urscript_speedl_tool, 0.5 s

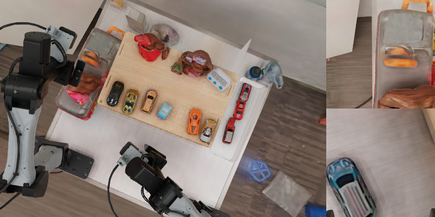R -71 1494 -55, -31 84 45, 63 -17 75, 62. L -256 1254 206, 19 89 42, 92 -1 -39, 97. Camera 1567, 0 100 6, 100 0 0

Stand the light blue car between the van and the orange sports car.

speedl(in_tool([-0.031, 0.001, -0.010, 0.29, -0.01, -0.33]), a=5) # right
rq_move(95) # right
speedl(in_tool([0.000, 0.000, 0.000, 0.00, 0.00, 0.00]), a=5) # left
rq_move(1) # left
